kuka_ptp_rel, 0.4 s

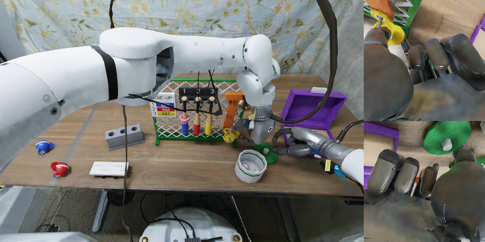R joints -89 -30 21 -110 -30 15 26, 427 -313 62, 17 47 -87, -95 32 -1, 36, tips -55 -137 236, -54 -184 237, -22 -139 139, -2 -145 134, 13 -153 126. L joints -26 -15 97 -51 67 -61 -14, 461 -170 97, 62 36 -69, -16 -81 -57, 21, tips -50 155 216, -51 186 217, -21 151 135, -3 156 125, 14 163 110. Camera 24 20 630, 69 2 -73, 1 -100 -2

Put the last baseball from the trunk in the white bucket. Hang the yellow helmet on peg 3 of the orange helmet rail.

R: GRIP(38.5)
L: PTP_REL {A1 -0.10, A2 0.87, A3 -1.16, A4 -2.72, A5 -2.93, A6 -0.03, A7 -4.01}
L: GRIP(23.6)
L: SET_thumb({thumb_x -0.5, thumb_y -1.1, thumb_z 0.4})
